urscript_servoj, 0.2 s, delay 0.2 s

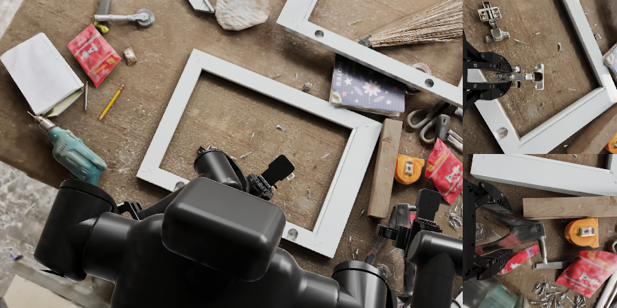R joints 25 -36 -12 -107 -36 73 2, 211 -436 54, 13 0 -99, 3 -100 0, 78. L joints 3 4 -43 -105 34 77 39, 227 -54 68, 25 -17 -95, -56 -83 0, 17. Camera 53 -17 1525, 16 5 -99, 28 -96 0
servoj([0.4333, -0.6331, -0.2074, -1.8739, -0.6313, 1.2784, 0.0323]) # right
rq_move(66) # right
servoj([0.0446, 0.0785, -0.7446, -1.8406, 0.5993, 1.3369, 0.6793]) # left
rq_move(214) # left

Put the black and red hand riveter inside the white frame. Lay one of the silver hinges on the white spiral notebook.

servoj([0.2511, -0.4752, -0.2235, -2.0019, -0.9837, 1.5636, -0.4538]) # right
rq_move(164) # right
servoj([0.1800, 0.2546, -0.4702, -2.0290, 0.8612, 1.2708, 0.8210]) # left
rq_move(255) # left
